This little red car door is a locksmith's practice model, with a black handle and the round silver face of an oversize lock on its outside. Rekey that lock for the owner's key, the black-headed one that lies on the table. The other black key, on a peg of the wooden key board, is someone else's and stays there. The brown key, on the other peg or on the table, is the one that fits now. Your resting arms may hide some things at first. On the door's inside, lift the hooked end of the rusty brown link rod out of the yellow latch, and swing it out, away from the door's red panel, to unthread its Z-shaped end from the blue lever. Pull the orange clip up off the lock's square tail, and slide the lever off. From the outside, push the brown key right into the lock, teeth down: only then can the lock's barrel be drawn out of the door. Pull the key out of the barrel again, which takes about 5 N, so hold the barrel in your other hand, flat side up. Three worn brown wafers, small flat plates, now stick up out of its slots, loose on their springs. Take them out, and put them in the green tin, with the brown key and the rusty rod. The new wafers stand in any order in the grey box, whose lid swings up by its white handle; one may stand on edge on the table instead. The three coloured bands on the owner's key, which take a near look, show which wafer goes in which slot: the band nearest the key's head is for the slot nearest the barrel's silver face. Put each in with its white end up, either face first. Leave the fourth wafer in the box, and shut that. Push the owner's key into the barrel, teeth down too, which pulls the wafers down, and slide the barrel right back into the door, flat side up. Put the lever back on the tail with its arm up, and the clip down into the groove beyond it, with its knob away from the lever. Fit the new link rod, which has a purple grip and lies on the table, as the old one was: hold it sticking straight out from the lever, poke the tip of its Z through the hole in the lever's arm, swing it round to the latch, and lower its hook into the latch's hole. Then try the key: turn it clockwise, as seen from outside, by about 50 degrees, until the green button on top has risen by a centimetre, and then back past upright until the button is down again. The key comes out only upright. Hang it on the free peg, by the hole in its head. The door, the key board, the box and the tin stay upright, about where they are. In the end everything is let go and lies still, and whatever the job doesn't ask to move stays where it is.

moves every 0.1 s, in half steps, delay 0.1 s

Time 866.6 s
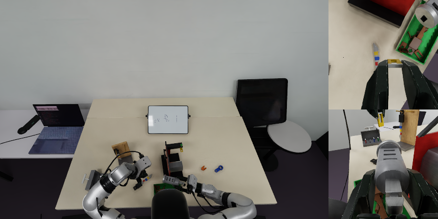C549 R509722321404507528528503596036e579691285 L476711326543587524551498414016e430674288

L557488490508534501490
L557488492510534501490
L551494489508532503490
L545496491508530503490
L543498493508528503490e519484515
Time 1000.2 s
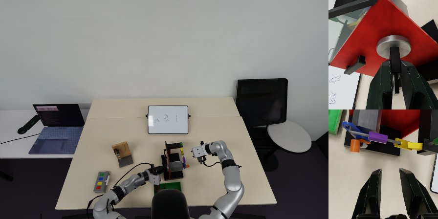C549 R536713354438577515474462589022e567676301 L497727341582530548509577436011e431700286

hold
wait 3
L502498498480500497490
L500498498462500495490
L500498498444500492490
L498498500441500490490
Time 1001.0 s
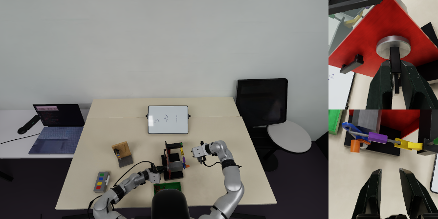C549 R536713354438577515474462589022e567676301 L497727340583535544510568428011e431699287

L498500500439500490490
L500500500439500490490
L500500498438500492490
L500500498438500492490
L500500498438500492490
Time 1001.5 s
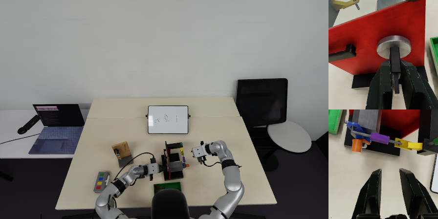C549 R536713354438577515474462589022e567676301 L497727340585546526513530406011e434697291

L500500496439500490490
L500500496439500490490
L498500496438500492490
L500502498444500492490
L500502496450500495490
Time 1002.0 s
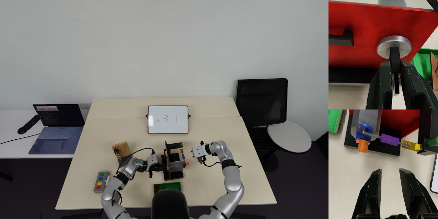C549 R536713354438577515474462589022e567676301 L497727340588548505514486402011e439695297

L500502496468500496490
L500502498484500499490
L500500498516500501490
L500502498542500505490
L502500498556500506490
